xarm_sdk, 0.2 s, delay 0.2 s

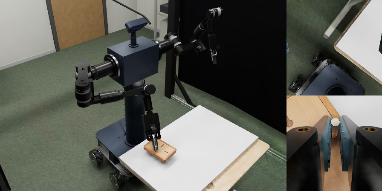R 546 -236 107, 55 -24 -80, -40 -92 0, 7. L 353 509 353, 30 -3 -95, 65 -72 23, 84. Base. Camera 1429 -1074 1317, -63 53 -56, 64 77 0
right.set_servo_cartesian([545.6, -235.9, 107.4, 179.9, -36.5, -23.3])
right.set_gripper_position(74)
left.set_servo_cartesian([353.5, 508.9, 352.9, 166.5, -11.7, 45.0])
left.set_gripper_position(850)
base.move(0.0, 0.0, 0.0)

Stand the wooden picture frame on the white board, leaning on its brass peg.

right.set_servo_cartesian([545.7, -233.8, 107.8, 176.0, -34.5, -17.7])
right.set_gripper_position(0)
left.set_servo_cartesian([353.4, 508.9, 352.9, 166.5, -11.7, 45.0])
base.move(-0.2, -0.2, 0.0)
